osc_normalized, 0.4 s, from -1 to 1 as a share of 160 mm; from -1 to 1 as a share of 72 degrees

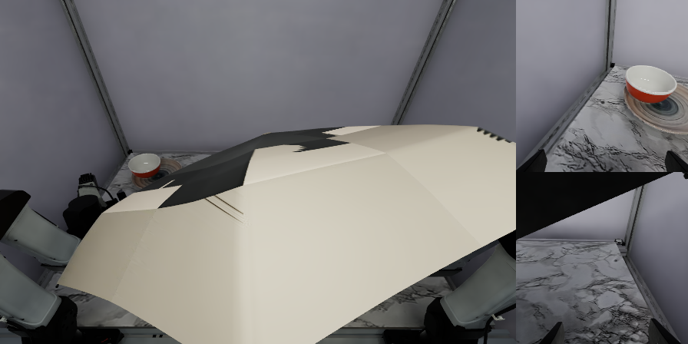R 366 -423 123, 98 -15 -15, -13 -99 10, 65. L 354 451 123, 91 36 -18, 38 -92 5, 95. Camera -166 5 668, 77 -2 -64, 0 -100 2

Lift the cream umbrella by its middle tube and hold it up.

[-0.247, 0.582, 0.193, 0.117, 0.036, 0.303, -0.35, 0.000, 0.000, 0.000, 0.000, 0.000, 0.000, -1.00]
